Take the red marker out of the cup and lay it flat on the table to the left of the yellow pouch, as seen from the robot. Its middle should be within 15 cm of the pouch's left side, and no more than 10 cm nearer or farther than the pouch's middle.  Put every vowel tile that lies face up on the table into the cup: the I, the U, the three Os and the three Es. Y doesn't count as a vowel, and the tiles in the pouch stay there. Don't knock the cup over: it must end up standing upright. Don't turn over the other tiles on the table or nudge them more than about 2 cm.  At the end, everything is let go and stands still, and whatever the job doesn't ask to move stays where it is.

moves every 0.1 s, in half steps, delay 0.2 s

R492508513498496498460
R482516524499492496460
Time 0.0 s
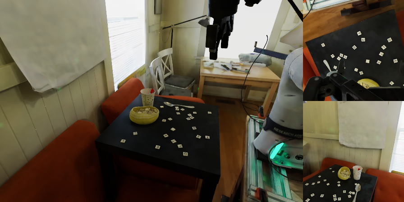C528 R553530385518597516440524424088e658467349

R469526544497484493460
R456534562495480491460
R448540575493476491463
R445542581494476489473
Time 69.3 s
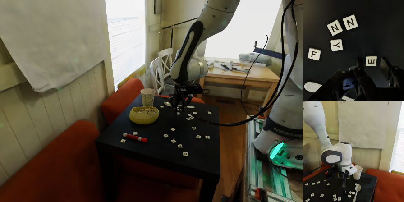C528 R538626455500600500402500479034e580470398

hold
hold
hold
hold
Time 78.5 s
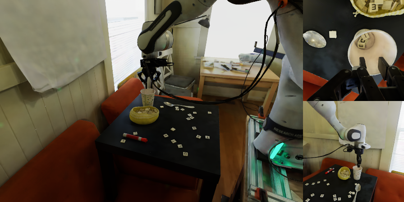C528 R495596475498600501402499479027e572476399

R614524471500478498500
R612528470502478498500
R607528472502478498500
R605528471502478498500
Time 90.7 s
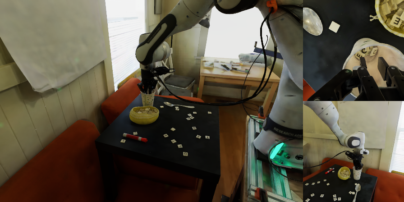C528 R493610473502600499423501436026e566483403

R510408498
R540410490500494498508
R569420484499488496508
R599452476499484494506
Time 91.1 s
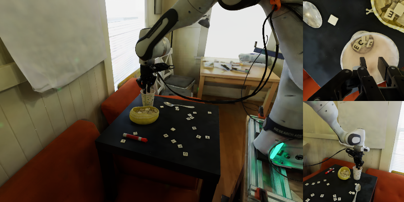C528 R490603474498600501423499436027e569480402

R618478471499480494500
R624498466499478494500
R622506468501478496500
R618510469503478496500
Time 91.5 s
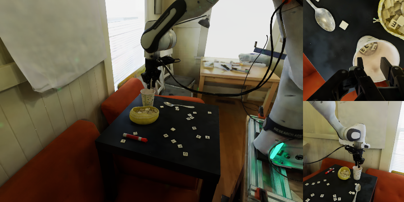C528 R499596474499600500428499431034e575474400

R616512469502478498500
R614512471502476498500
R614514471502476498500
R613514473502476498500
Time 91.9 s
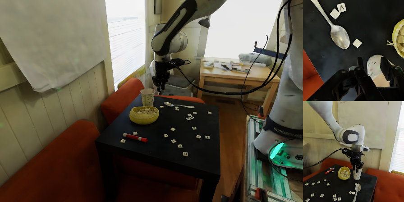C528 R512599471500600499434499424034e581470399

R611514472502478500500
R609512472504478501500
R609512472504476501500
R608512470502476500500
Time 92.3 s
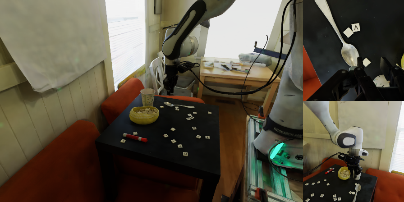C528 R527604469500600499444499417034e587466398

R608512470502476500500
R607512472502476500500
R605512471504478501500
R605512471504478501500
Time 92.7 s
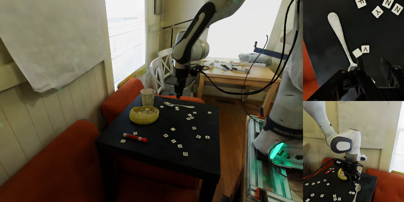C528 R541608466501600499454499411034e593463397

R603512471502476500500
R601512471502476500500
R601512473502476502500
R601512473502476502500
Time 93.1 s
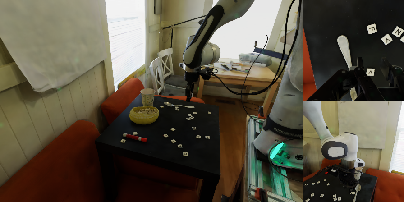C528 R555612464501600499464500407034e597462397

R599512472502478502500
R597514472502478502500
R589514473502480502500
R566508476502484502500
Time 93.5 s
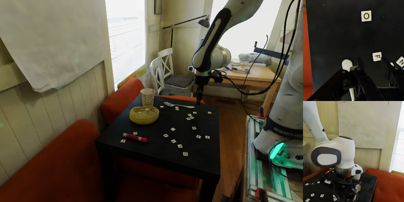C528 R567615462501600499473500404034e600461398

R554512480501490504500
R543514482501496504500
R539516484
R535518485
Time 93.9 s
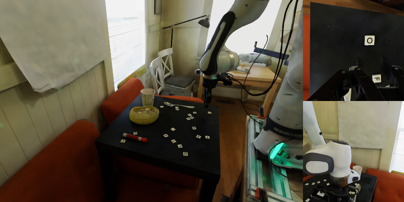C528 R578619460501600499482500402034e602461399

R524516487
R518518491
R513520492
R511522492
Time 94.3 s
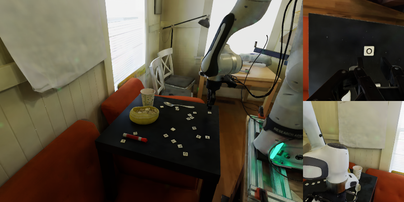C528 R582621459500600499482499402034e603461400

R513524494
R513524494
R513522496
R510514498
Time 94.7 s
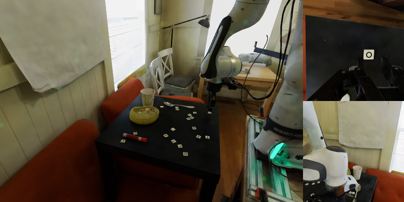C528 R583623458500600499482499402034e601462402

R506508499
R504504501
hold
R504502501
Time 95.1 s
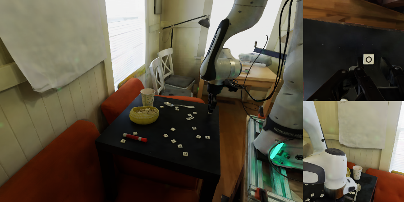C528 R584626457500600499482499402034e600463404

R504502501
R504502499
hold
hold
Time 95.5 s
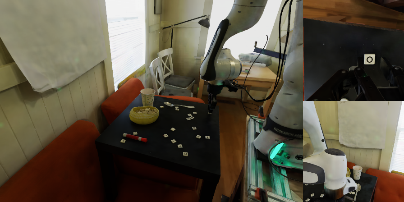C528 R584626458500600500482500402034e600463404

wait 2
R502504498
R504510501
R504514501500502500500
R504518503
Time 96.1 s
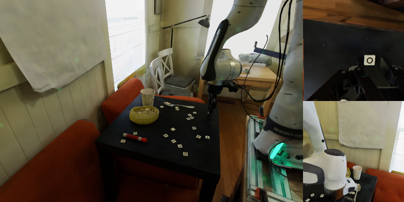C528 R585626458500600500482500402034e599464405

R502520502
R499514504
R497510506
R495504507
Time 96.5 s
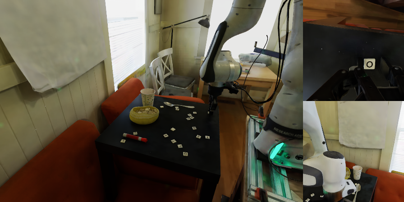C528 R586628457500600500481500402034e599465406

R495502509
R495502509
R495500509
R495502507
R497502506
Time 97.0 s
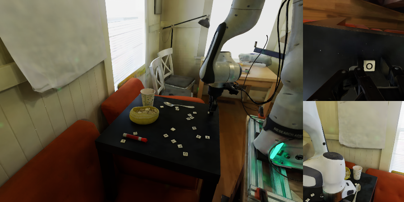C528 R586629457500600500481500402034e598465407

hold
hold
R500502498
R500506498
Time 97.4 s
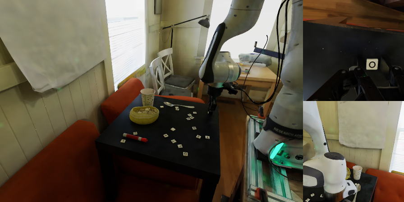C528 R585629458500600501481501402034e598465408

R500506498
R500500500
hold
hold
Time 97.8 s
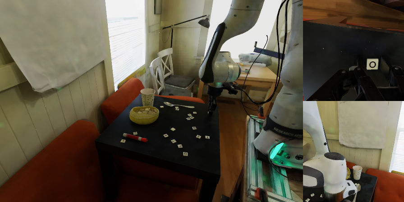C528 R585629458500600501481500402034e598465408

hold
hold
hold
R500498498
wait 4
R500498498500502500466
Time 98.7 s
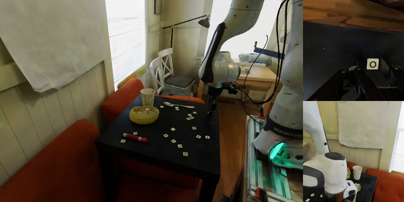C528 R585629458500600500482500402034e598466408

R500498500500502500466
R500494498500502500469
R500496498500502500479
R500496498500502500483
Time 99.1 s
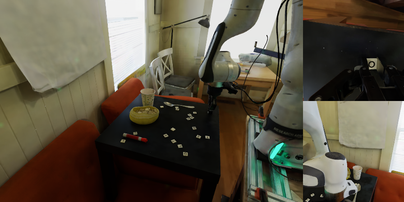C528 R585629458500600500482500402019e598465408

R498496498500502500483
R498496498502502500483
R498496498
R498496498
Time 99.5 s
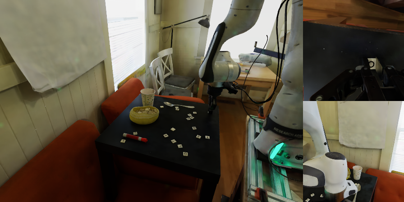C528 R585629458501600500482500402017e598465407

R500496498
R500496498
R498472500
R496448499
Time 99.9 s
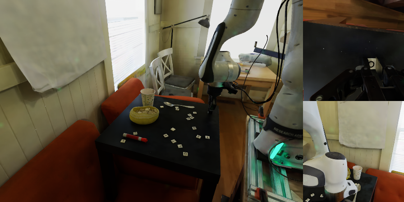C528 R585629458501600500481500402017e598465407

R472434500
R448430496
R426436495
R417448498
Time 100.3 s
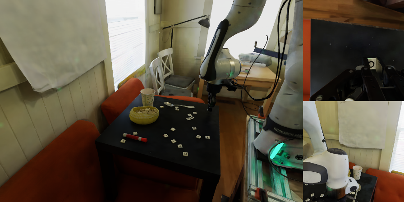C528 R584624460502600501481502402017e599463403

R414456505
R413462513
R414464517
R414466519
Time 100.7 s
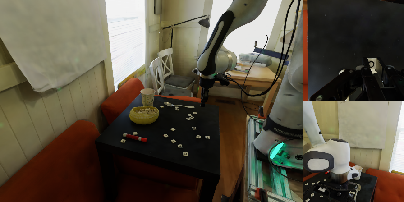C528 R571617460500600502481502402017e601460397

R414466519
R412468519
R412470519
R410474519
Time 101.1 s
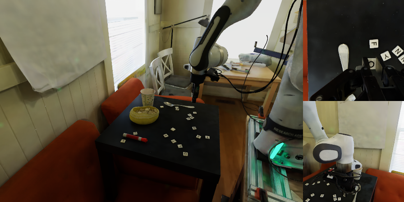C528 R558611462500600502481501402017e600460396

R408476519
R408480519
R406482520
R406484520
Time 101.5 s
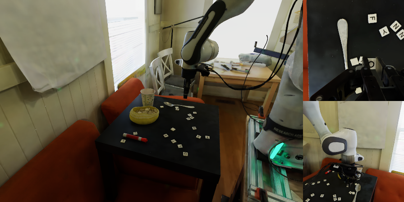C528 R545606464499600502481501402017e598461395

R406484520
R406484520
R404484522
R404484522
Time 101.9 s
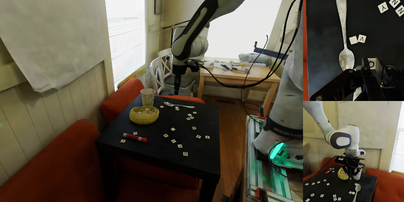C528 R532601466499600502480501402017e593462395

R402488522
R400490519
R398496519
R400500519
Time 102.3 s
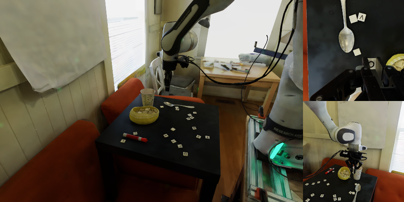C528 R521597468499600502480502402017e589464396

R423506515
R429514514
R436516511
R438516509e461536529
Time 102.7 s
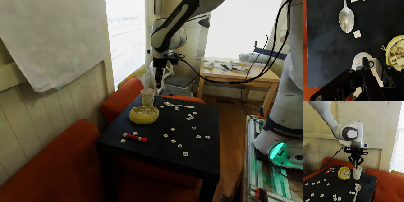C528 R507594471499600502481502402017e582468397

R443516506e468534527
R451518505
R461518506
R467518507
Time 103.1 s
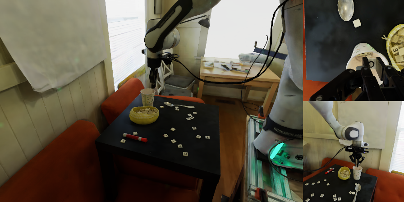C528 R500594472500600502481502402017e578472399

R469518505
R471518504
R471518504
R473518502
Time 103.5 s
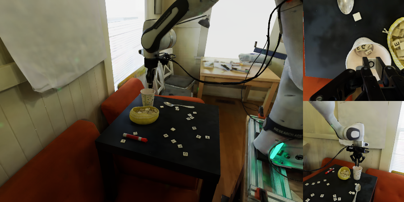C528 R496595473500600503480502402017e576474401

R478516501
R484516500
R488514498
R490514499
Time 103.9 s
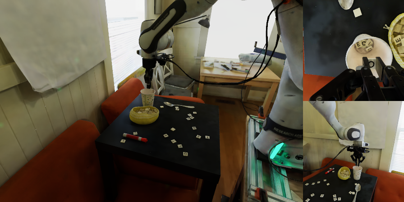C528 R494595473500600503480503402017e574475401

R490512497
R490512497
R492512499
R494510501
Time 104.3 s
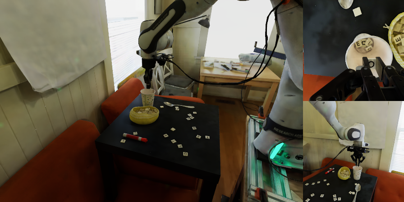C528 R493596473500600502481502402017e574476402

R496506501
hold
hold
R500496498
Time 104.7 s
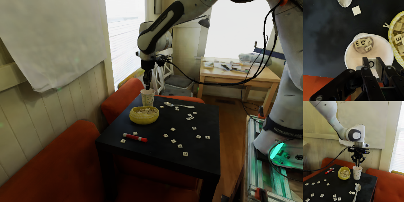C528 R492597473501600501481501402017e573477403

R500496498
R503498496
R503498496
R503498496
R503498496
R503498496
R503498496
R503498496
R503498496
R503498496
R503498496
R503498496
R503498496
R503520496
R503544496
R502564498
R495578503
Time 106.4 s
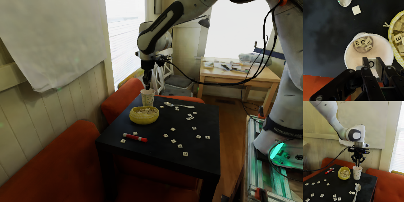C528 R493598473501600500481501402017e573478403

R488574510
R486564514
R485544516501498506490
R483528516501498506490
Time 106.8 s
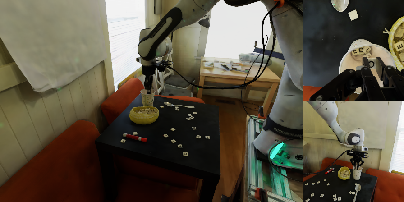C528 R494606471503600499481500402017e571479404

R483516516503500507514
R483512518503500507509
R483512518503500507509
R483512516503500507500
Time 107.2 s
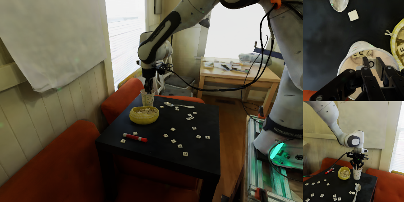C528 R494609471503600499481499402021e570481405

R488488514
R490464511
R495436505
R500412498
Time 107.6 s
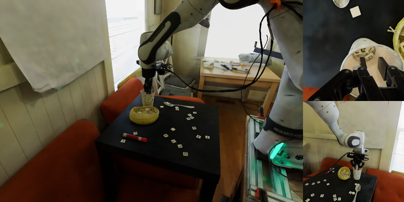C528 R493608473500600500481500402026e570481405

R524412475498502498508
R545420456497506495508
R566448437499508494506
R582474423499512492500
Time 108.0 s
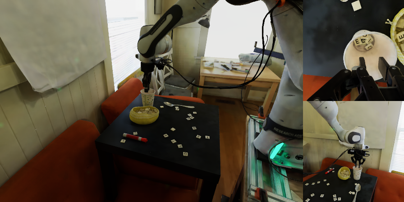C528 R491600473497600501481500402031e573478403

R590494414499514492500
R589504416503516494500
R589510420505516497500
R588510424505516497500
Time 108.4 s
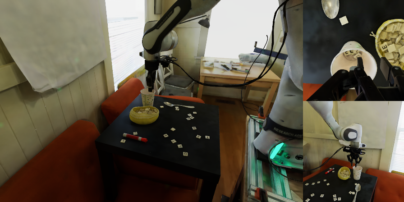C528 R498597464499600498477498403034e579471399

R586510424505516497500
R584510426504516499500
R584510426504516499500
R582510427504516499500
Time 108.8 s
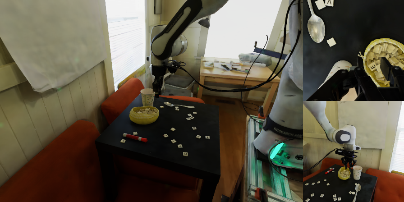C528 R508601453500600498471498404034e584466394

R582508427504516499500
R580508427504516499500
R580508427504516501500
R578510427504516501500
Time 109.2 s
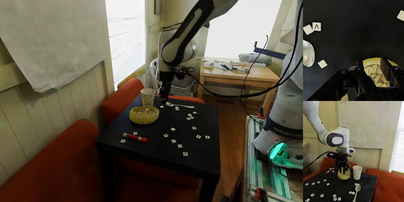C528 R518605443500600498465499406034e589463391

R577510429504514501500
R575510428504514501500
R575510428504516501500
R574510426504516501500
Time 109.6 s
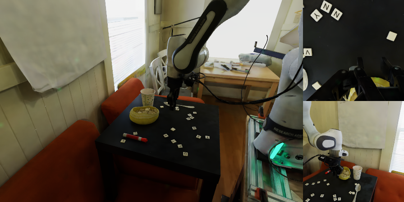C528 R527608433501600499459499409034e594460388

R572510426504516501500
R570510426502516502500
R570510426502514502500
R568510425502514502500
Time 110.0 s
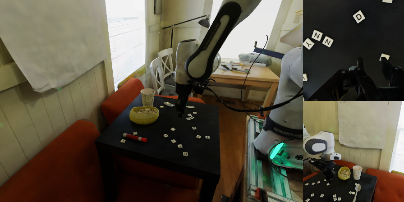C528 R537612423501600500453500412034e599458385

R566512425502514502500
R562514426502514502500
R545508444502512502500
R537512453502508502500
